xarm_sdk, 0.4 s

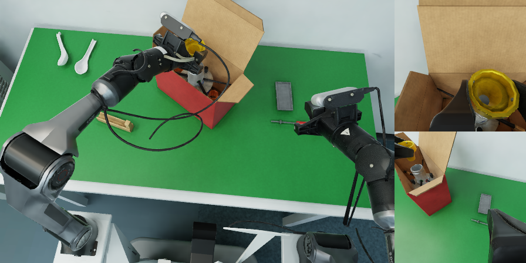R 295 -243 254, 78 27 -57, 32 -95 0, 0. L 459 38 234, 69 -51 -51, -60 -80 -3, 58. Camera -30 1 861, 38 2 -93, 7 -100 0
right.set_servo_cartesian([294.6, -242.8, 254.1, 180.0, -55.0, 18.9])
right.set_gripper_position(0)
left.set_servo_cartesian([458.8, 38.1, 233.9, -176.9, -59.0, -39.8])
left.set_gripper_position(497)

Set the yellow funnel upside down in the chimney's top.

right.set_servo_cartesian([294.4, -242.6, 254.3, 179.9, -55.0, 19.1])
left.set_servo_cartesian([450.5, 32.9, 209.0, -178.6, -56.1, -39.4])
left.set_gripper_position(145)
